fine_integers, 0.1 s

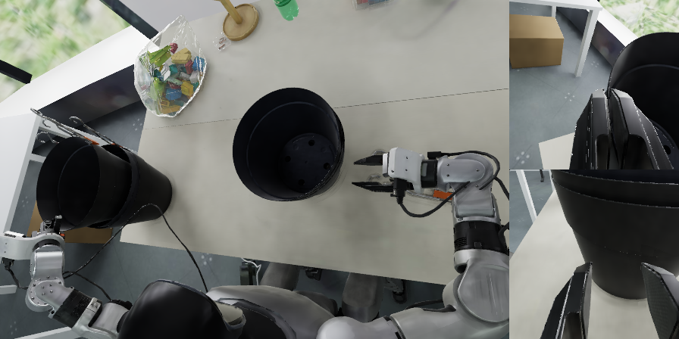R 288 -125 133, 2 98 -19, 100 -2 2, 34. L 104 575 287, 43 84 -33, 90 -35 27, 3. Camera 155 -204 718, 20 46 -87, 13 -89 -44
28793,-12483,13317,-13534,-13563,-11431,3407,10368,57505,28691,-17285,-14373,-14636,331

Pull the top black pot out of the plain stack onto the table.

30459,-13242,13698,-14100,-13808,-11199,3417,10785,57435,26732,-16844,-14763,-14208,0
